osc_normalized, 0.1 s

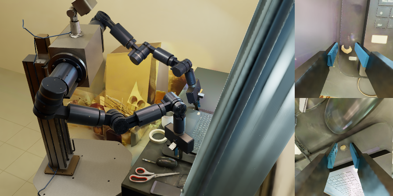R 523 -213 31, 4 4 -100, -71 71 0, 27. L 637 210 34, 30 -5 -95, -24 -97 -2, 36. Camera 478 -1313 1131, -9 82 -56, 99 10 0

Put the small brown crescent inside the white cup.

[0.004, -0.002, -0.001, 0.004, 0.015, -0.002, 0.68, -0.004, -0.001, -0.010, -0.008, 0.002, -0.002, 0.46]
